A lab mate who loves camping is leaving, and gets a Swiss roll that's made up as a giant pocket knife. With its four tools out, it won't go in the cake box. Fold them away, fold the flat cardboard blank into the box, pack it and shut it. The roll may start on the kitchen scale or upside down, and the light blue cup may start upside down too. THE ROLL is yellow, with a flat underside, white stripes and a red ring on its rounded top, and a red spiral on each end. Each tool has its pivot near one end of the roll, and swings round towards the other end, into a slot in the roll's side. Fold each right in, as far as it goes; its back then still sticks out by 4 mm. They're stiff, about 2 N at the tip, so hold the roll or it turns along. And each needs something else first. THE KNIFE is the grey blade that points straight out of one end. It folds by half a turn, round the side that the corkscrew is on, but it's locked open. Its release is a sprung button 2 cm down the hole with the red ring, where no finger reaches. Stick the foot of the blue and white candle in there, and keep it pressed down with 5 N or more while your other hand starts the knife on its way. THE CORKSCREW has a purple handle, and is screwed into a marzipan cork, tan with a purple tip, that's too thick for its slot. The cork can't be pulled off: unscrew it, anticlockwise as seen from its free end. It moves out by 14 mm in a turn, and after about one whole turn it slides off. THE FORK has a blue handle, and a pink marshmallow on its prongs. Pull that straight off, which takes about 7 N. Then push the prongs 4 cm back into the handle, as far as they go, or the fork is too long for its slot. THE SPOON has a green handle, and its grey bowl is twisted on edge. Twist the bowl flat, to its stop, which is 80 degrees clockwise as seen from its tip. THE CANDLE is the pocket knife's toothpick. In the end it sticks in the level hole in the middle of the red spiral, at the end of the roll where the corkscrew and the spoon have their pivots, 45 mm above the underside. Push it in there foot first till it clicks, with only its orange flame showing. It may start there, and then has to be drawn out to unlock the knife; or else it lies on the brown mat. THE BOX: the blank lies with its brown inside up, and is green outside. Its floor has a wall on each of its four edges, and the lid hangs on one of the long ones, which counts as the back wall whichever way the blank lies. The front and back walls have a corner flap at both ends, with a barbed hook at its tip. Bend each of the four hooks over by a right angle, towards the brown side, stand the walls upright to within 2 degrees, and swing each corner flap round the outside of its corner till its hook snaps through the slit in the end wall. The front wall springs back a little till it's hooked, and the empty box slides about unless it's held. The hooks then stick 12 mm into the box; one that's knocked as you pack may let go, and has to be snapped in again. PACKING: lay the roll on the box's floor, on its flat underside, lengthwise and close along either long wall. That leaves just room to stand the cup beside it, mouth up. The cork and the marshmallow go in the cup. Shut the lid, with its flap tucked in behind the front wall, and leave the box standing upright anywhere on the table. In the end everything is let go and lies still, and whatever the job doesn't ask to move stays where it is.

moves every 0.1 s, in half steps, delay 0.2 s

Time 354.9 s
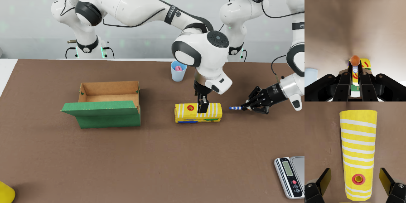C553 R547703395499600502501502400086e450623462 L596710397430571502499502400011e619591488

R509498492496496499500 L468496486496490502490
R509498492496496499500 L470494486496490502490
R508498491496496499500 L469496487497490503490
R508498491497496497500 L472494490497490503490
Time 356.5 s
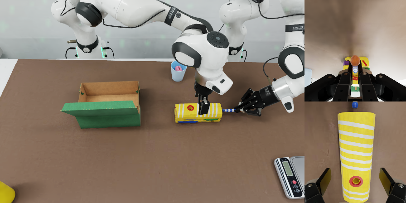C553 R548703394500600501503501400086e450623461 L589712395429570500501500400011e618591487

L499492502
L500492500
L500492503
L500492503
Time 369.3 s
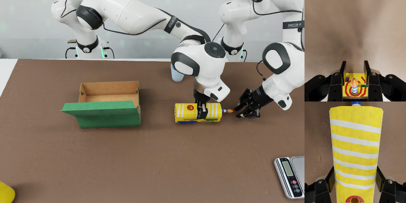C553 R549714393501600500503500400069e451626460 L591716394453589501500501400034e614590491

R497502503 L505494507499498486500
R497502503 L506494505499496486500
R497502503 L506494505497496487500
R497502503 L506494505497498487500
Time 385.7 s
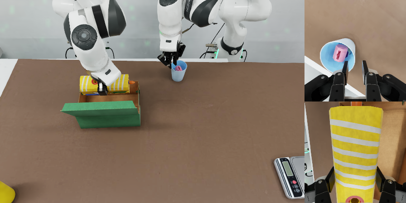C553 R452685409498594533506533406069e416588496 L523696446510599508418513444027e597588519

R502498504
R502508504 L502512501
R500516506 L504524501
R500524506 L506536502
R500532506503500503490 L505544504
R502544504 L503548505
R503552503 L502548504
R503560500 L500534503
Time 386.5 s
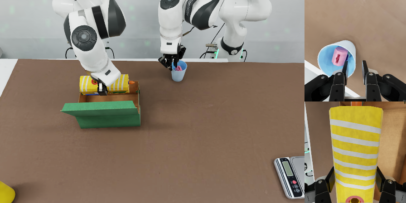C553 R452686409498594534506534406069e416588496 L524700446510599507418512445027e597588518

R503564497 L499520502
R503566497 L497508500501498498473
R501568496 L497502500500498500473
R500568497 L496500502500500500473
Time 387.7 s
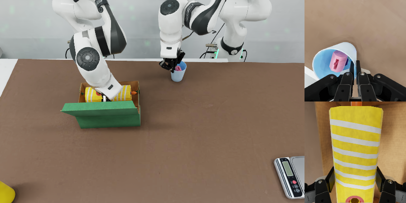C553 R453705410501594535506535406069e415590489 L524704446510599507418512445006e597588516

R493548496498498509490 L505442509
R494540498499498510490 L506464515
R494532498499498510490 L505476519
R495526496499500510490 L503480518506502502494
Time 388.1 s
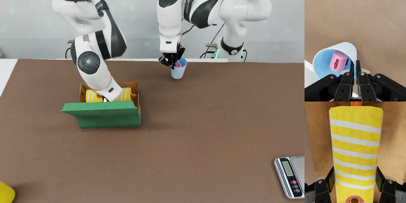C553 R453709410502594535507534406069e415590487 L523697444511599505418512444006e597588518

R494522495498500509490 L503482518506502502494
R494520495498500509514 L503480518506502502494
R494520495498498509512 L503480518506502502494
R495520496498498509512 L503480518506502502494
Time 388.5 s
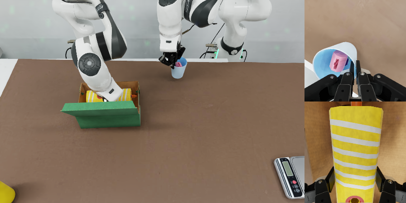C553 R453710410501594535506535406069e415591487 L524696444512599505418512444006e597588519

R495520496499498507509 L503480518506502502494
R495520496499498507500 L503480518506502502494
R495520496499498507500 L501482514
R495520496499498507500 L501484511
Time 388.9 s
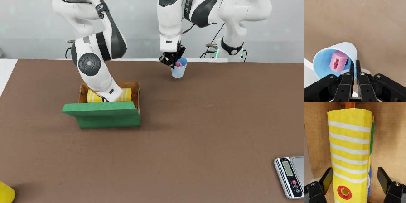C553 R453710410501594535506535406081e415591487 L524696445512599506418513444006e597588519

R495520496499498507500 L499490507
R495520496499498507500 L499496504
R498518499 L499500504
R500516497
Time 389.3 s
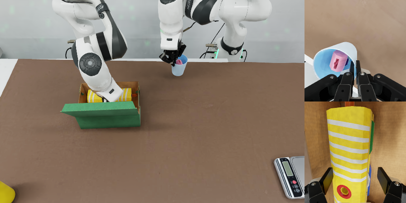C553 R452711410499594534506534406081e415591486 L524694446511599507418513445006e598588521

R501516498 L500502503506544505494
R501516498 L500502503512588507494
R501516498 L500502503515624510494
R501516498 L500504503515638510494
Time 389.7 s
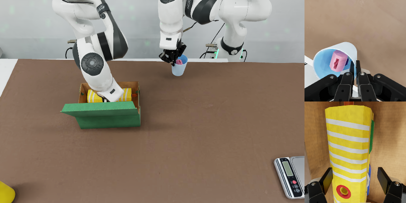C553 R452711410498594534506534406081e415591486 L524694446511599507412513454006e598588521

R501502493 L500508503515644510494
R502490488 L500514503515646507494
R500476484 L503516500515648507494
R501464480 L503518497513650506494
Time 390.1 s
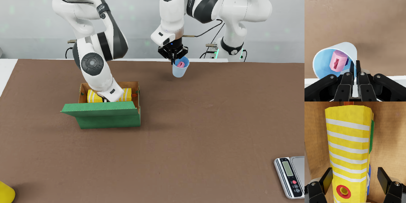C553 R452711410498594534506534406081e415591486 L524692447509599508403507523006e600587521

R500456487 L502520494513650506494
R498452493 L501522493513650506494
R498438499 L475496468506620505494
R497422503 L447470442500590506494
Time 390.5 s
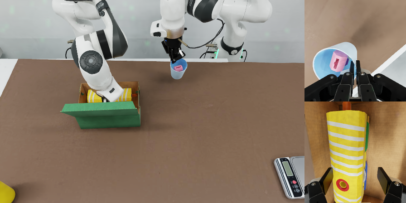C553 R452706407498594533506533406081e415591486 L524691448509599508446498584006e602587520

R497402500 L419446419496568507494
R498390496 L403432408495560509494
R478406505497502500500 L407440412498550506494
R457426514496502499500 L416452416499544504494
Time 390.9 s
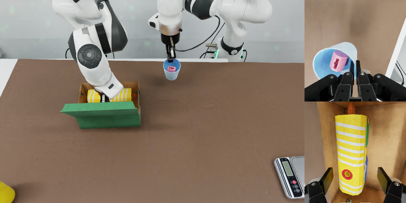C553 R452697405497594534506534406081e415590488 L518684442506600503492497600006e602587517

R437448525494502498500 L424462423500538503494
R426460535494500495500 L425468424497538503494
R420466542492498494500 L424468426497536503494
R423468548492498494500 L424470426497536503494
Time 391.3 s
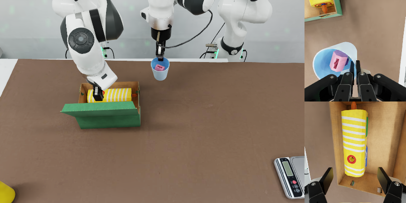C553 R447686404496595530505531405081e416588494 L508673432502600500515500599006e599588507

R426466550491498492500 L421482423496536502494
R430468549489500491500 L415496418496536502494
R432470547489500491500 L412508415496534502494
R432472547488500493500 L407516414496534502494
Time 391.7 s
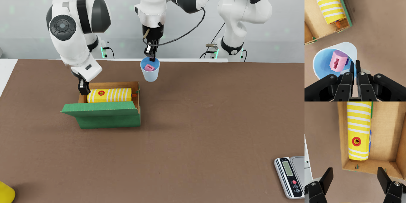C553 R434680407495596527505527404081e416586503 L499666424499600497532504595006e595590498

R433472546486498491500 L407520412495534503494
R433474546486498491500 L406520410495534503494
R432472547486498491500 L406522410496534505494
R432472547486500491500 L409522413496532505494
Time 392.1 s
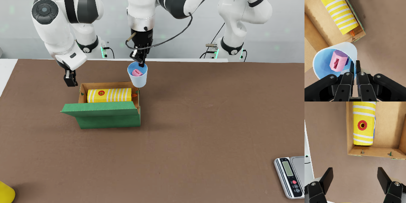C553 R423675410495597522505522403080e416585513 L488665414496600493549508587006e590595487

R437476544486500491500 L415522415496530505494
R459486536489498491500 L434524432497520503494
R481496529494498492500 L451538446499514502494
R499504520495498493500 L466550456497508500494
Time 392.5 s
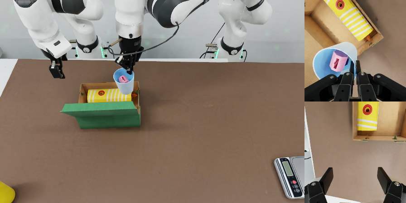C553 R411670414496599517505517402080e416585522 L477665405493599492562511577006e583602477

R507508514498498493500 L474556463497506500494
R508508512498498493500 L479548466
R508508512498498493500 L480546468
R508508512498498493500 L482542469
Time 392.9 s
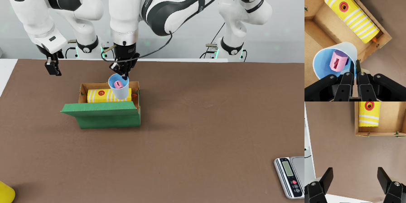C553 R409669416496599515505515401080e417585525 L474669402493599493566511574006e580606472

R508508512498498493500 L483542470
R508508512498498493500 L485544472
R508508512498498493500 L486546473
R507506511497498495500 L488548474
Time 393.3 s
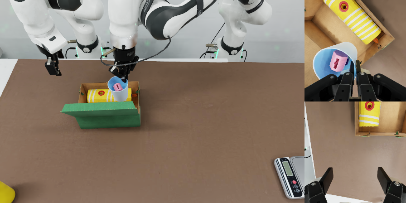C553 R409669416497599515505515401080e417585525 L473672401492599493567510574006e579607471

R502502510 L489546475
R502498507 L491540477
R503498505 L492534475
R503498503 L493528474
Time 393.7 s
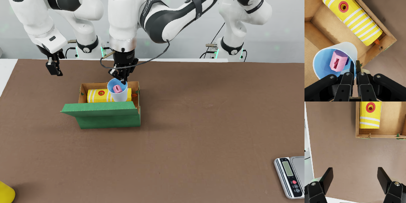C553 R410670417499599514506514401080e417586526 L473674401492599493567510573006e579607471

R504498501 L493526474
L493526474
L493526474
L493526474
L494526479
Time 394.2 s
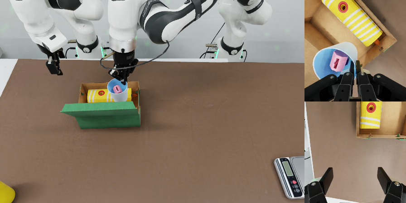C553 R410670417499599514506514401080e418586527 L472675401492599493567511573006e579608471

L496520486
L498512493
L500502497
hold
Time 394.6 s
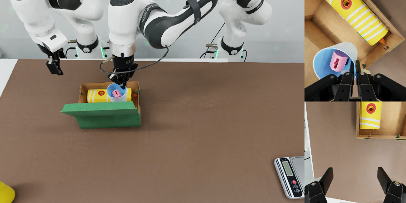C553 R410670417499599514506514401080e418586527 L472678399492599491568512573006e579609469

L500496500
L500496500
L500496500
hold
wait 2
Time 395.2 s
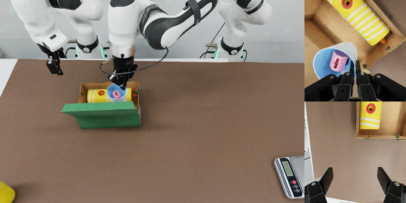C553 R410670417499599514506514401080e418586527 L472679398492599491567512573006e579609469

hold
R502472494501512498491 L500510500
R507442488500524497491 L500522500
R509420484500532497491 L500532500
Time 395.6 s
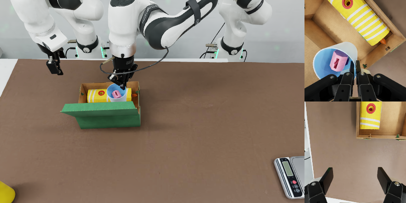C553 R410670417499599514506514401080e418586527 L472678398491599491567513573006e579609469

R511400478501538498489 L500542500
R513394475503540497490 L500546500
R513400475503540497490 L500544500
R516404466504542495490 L498546499
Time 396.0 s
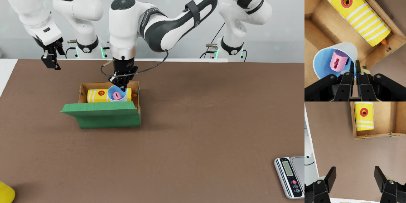C553 R411660416502599512493512401067e418586528 L472682398492599491567513574006e579609469

R518408457505546494491 L498546499
R513424456505540494491 L498540499
R520436439508542494490 L498544499
R526446423509546492491 L500548497
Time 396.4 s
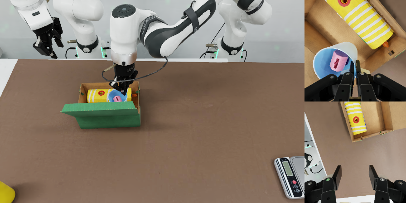C553 R414646414506599509475510404053e418586527 L471688398491599491567513573006e579610467

R524462428511540493491 L501540498
R530476418511538493490 L503542497
R535488409511540493491 L501540496
R536494407511540493491 L501538496
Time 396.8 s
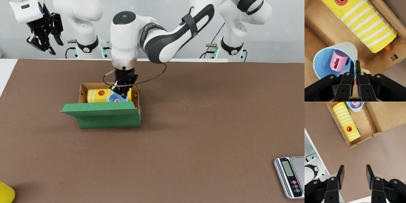C553 R418638407511599507457511410043e417585520 L471693399491599491567512573006e579611466

R540496400511540493491 L501536496
R541498396511540493492 L501534496
R541498396509540492492 L501530496
R543500393511540491491 L501528496
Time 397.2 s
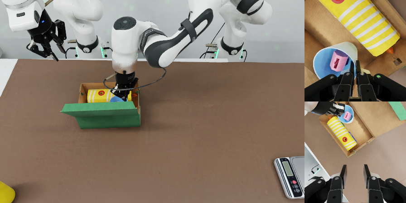C553 R423637397514599507442514419030e414585510 L471698399491599491567512573006e579612465

R546502390511542491492 L503528497
R546502392511540493492 L503526497
R551504389512540492492 L503526497
R553506388512540492493 L501528496
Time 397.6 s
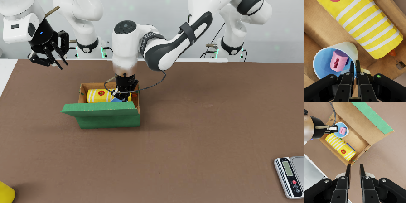C553 R429636385519598506429518432018e412587499 L471701399491599491567512573006e578613465

R549508392511540493493 L502526494
R546514392512542495493 L501522496
R545518391515542494493 L501516496
R538520402514538496494 L501514496
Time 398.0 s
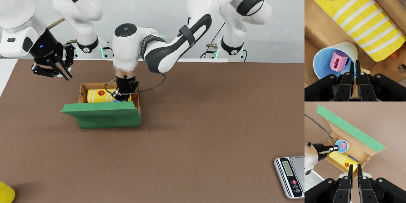C553 R436636372525597504419523446011e409591486 L471704399491599491567512573006e578613464

R537536403514540496495 L501514496
R534552403515544497500 L501514496
R527554418514540499500 L501514496
R523572426513538500500 L501514496498498499520
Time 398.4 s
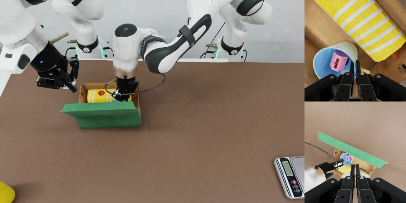C553 R443637361530595503412529463002e408597474 L471704399491599491567513573006e578613464

R520586433511540499500 L503514497498498499520
R518592442511538499500 L503514497498498499520
R515604455511532499500 L500508500501500498510
R513614469510526501500
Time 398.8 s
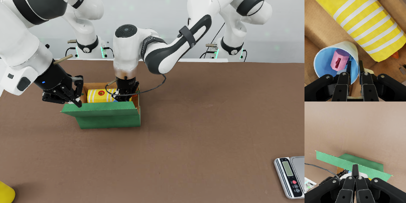C553 R446644352534594502408533480000e408602467 L472705398491599491566513574021e578614464

R511602481510520501500 L496494502
R509606492509514502500 L497476503
R507608501506510502500 L498462506
R506588502506508502500 L498460506
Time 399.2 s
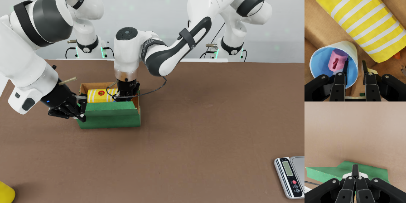C553 R447657348535594501407535490000e408604465 L472707398491599491566512574026e578614464

R501582517506508502500 L501448508
R498572530505506504500 L505440512
R497554529 L508418515
R497536526 L510400516
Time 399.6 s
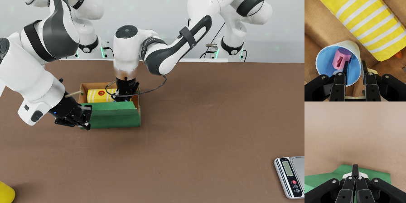C553 R448668348535593502407536493000e408603465 L471704397490599490566514574026e578614464

R496522517 L510386516
R497516510 L509378518
R498516506 L507404519506502500500
R497520503 L498442540498514496510
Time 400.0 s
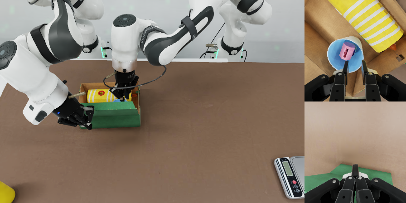C553 R448671350534594502406535494000e408601468 L471693396491599488565515574026e579611466

R497520503 L491478560491526489510
R499520502 L487500578483538483519
R499520502 L487508583474542481510
R500520503 L487504583470544480518
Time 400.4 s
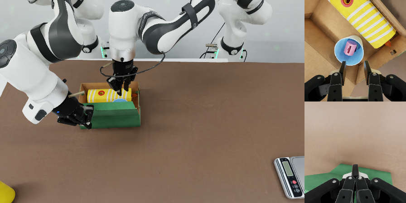C553 R448671351534594502406534494000e409601468 L470686399492599485569516571036e579609469

R500520503 L493500580468544479509
R500520503 L499498575467544477516
R500518503 L499498572468544476508
R500518503 L499498570468542476514
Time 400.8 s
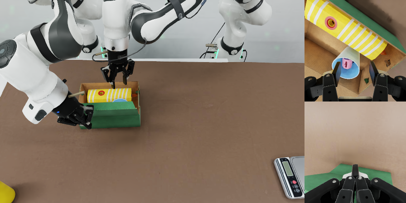C553 R448671351534594502406534494000e409601468 L465689411497596472583519553053e577606474

R499516502 L499498570469542474507
R500514500 L497498568469540471512
R502512501 L496498567469538471506
R503512500 L497500566469538469510
